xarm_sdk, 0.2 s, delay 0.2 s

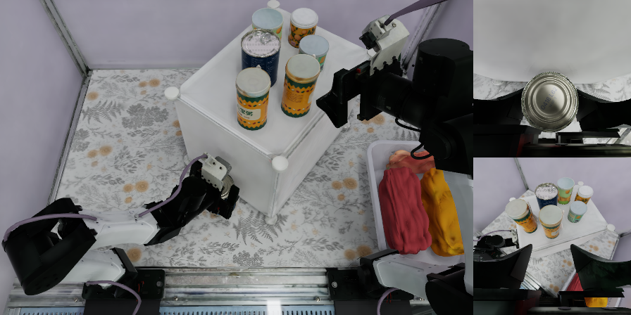R 258 -172 445, 77 54 -35, 57 -82 -2, 86. L 241 61 74, 72 -54 -43, -60 -80 0, 86. Camera -178 4 945, 51 2 -86, 1 -100 -2
right.set_servo_cartesian([257.7, -172.3, 445.1, -176.1, -69.5, 31.1])
right.set_gripper_position(846)
left.set_servo_cartesian([240.8, 60.6, 74.0, -179.9, -64.7, -36.8])
left.set_gripper_position(850)

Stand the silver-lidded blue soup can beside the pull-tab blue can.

right.set_servo_cartesian([255.1, -172.7, 441.8, -178.7, -68.8, 34.3])
right.set_gripper_position(850)
left.set_servo_cartesian([239.6, 60.8, 76.0, -179.0, -64.4, -38.8])
left.set_gripper_position(423)
